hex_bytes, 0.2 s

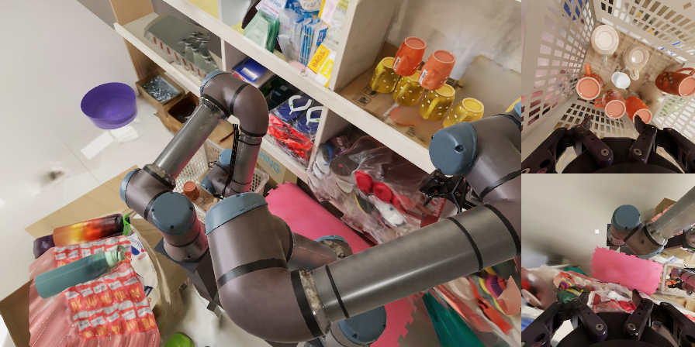R 420 646 339, -1 100 0, -88 0 48, 88. L -130 1330 868, 1 96 26, -96 -6 26, 88. Camera 1723, 0 82 57, 100 0 0

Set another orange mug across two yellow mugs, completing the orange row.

80080080080080080000081182C8908137FF7B200F
